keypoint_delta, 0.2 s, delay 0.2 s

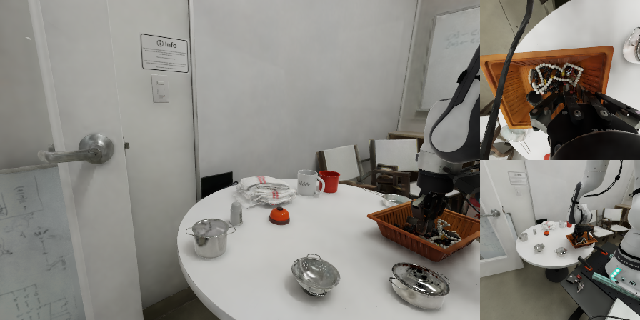R 507 340 596, -1 100 0, -92 0 -40, 21. Camera 403, 0 25 97, 100 -1 0

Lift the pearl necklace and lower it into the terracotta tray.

R546447525482499492521499509
